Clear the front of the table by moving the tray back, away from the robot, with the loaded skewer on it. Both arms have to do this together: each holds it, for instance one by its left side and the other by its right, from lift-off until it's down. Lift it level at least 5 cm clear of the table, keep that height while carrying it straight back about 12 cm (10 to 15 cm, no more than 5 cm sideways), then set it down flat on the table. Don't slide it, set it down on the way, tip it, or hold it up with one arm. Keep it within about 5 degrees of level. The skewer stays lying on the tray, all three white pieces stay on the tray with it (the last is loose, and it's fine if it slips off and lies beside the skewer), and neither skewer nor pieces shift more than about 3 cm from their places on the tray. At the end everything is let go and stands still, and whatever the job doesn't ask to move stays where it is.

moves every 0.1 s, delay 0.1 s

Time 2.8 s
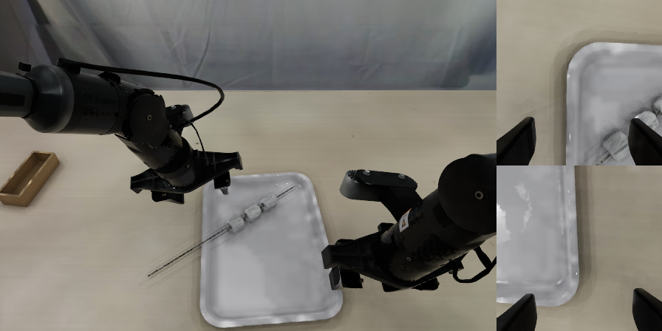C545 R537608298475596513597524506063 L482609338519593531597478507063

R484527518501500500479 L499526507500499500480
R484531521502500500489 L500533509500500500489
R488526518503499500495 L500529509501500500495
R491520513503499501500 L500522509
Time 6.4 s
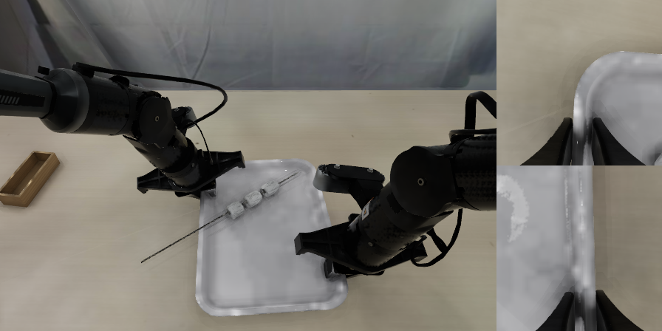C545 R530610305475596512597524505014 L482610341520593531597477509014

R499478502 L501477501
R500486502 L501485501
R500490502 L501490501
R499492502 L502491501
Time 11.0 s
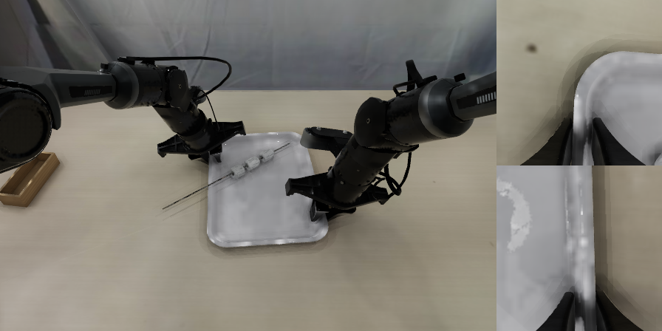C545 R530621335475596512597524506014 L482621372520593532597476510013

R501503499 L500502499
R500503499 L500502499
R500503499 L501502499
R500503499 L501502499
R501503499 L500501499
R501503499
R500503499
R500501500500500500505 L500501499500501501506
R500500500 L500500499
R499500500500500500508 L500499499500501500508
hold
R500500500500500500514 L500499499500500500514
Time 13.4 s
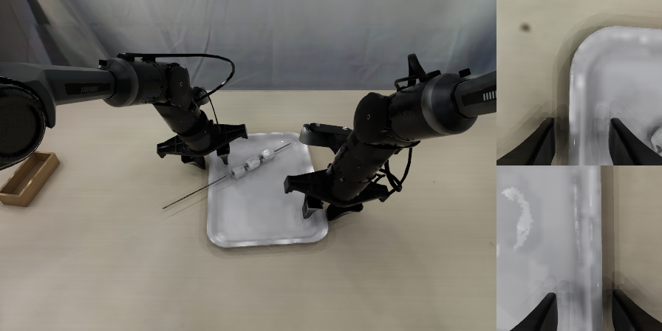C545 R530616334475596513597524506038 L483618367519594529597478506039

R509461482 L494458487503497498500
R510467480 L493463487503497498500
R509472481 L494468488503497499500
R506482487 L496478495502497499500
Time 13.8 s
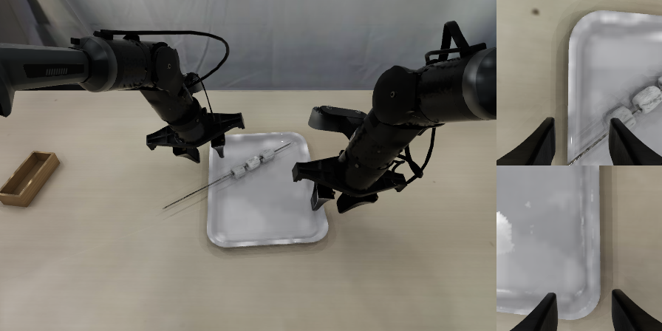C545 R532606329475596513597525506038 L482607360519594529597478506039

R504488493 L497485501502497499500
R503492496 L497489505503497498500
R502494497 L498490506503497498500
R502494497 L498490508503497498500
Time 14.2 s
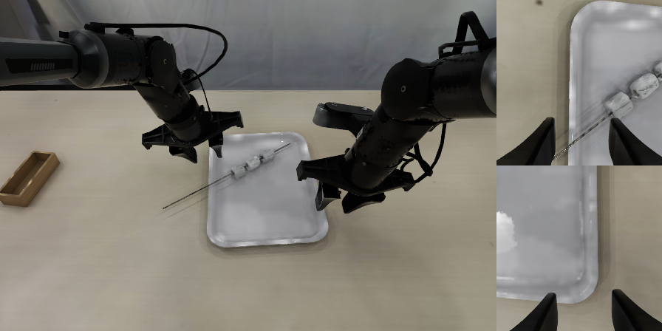C545 R532605328475596513597524506038 L481606358519594528597479506039

R502494498 L498489509504497498500
R502495498 L499490509503497498500
R501497499 L500492508503498499500
L500495506
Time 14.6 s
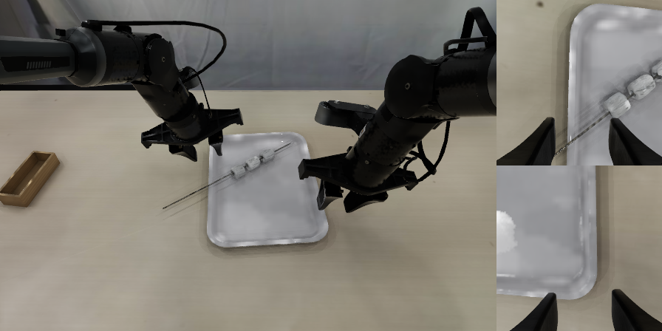C545 R533604328475596513597525506038 L482605359519594529597478508039

L499497504
L499498503
L499499502
hold
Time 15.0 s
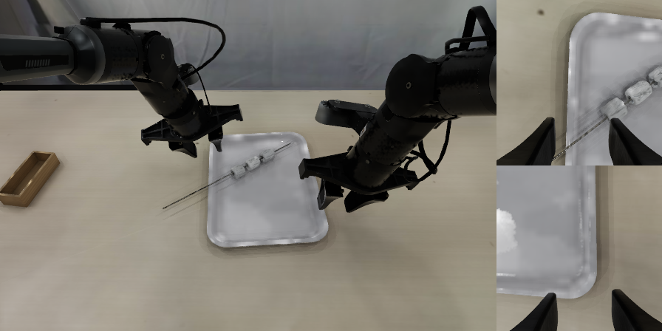C545 R533603327475596513597525506038 L481604360519593531597477508039

hold
hold
hold
hold
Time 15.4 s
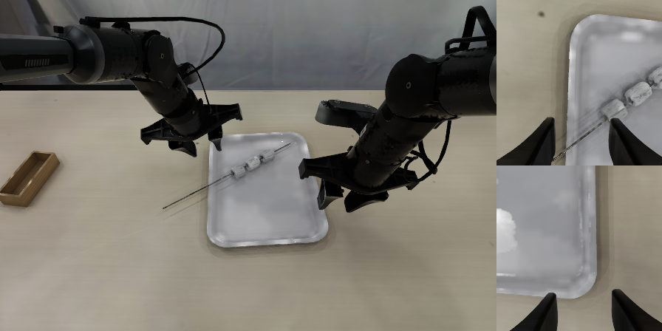C545 R533603327475596513597525506038 L481604360519593531597477508039

hold
hold
hold
hold
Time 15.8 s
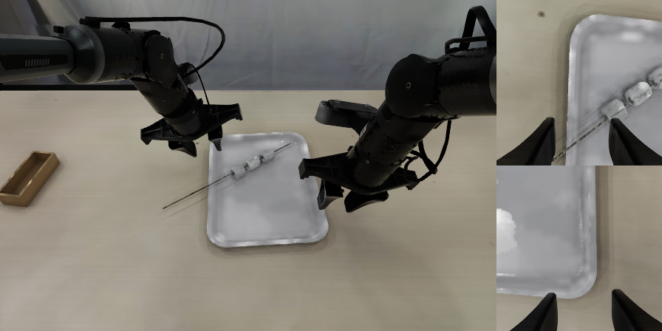C545 R533603327475596513597525506038 L481604360519593531597477508039

hold
hold
hold
hold
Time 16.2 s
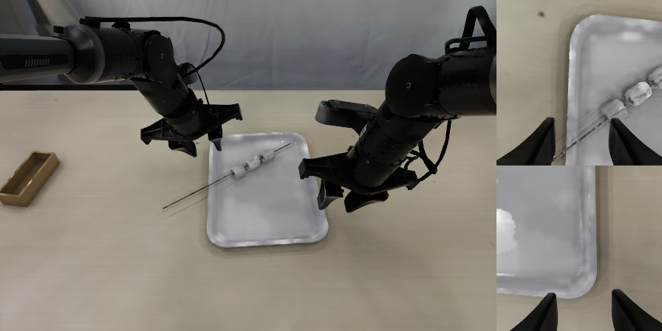C545 R533603327475596513597525506038 L481604360519593531597477508039

done
